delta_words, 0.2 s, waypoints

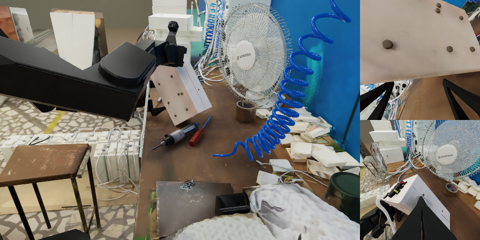R -3 270 938, 37 40 84, 91 0 -40, 0. L -62 452 1033, 98 -18 6, 19 78 -60, 99. Camera 546, 0 48 88, 100 0 0

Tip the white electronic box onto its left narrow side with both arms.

R right 0 tipaway 0 L left 2 up 1 near 1 tipaway 0 open 1
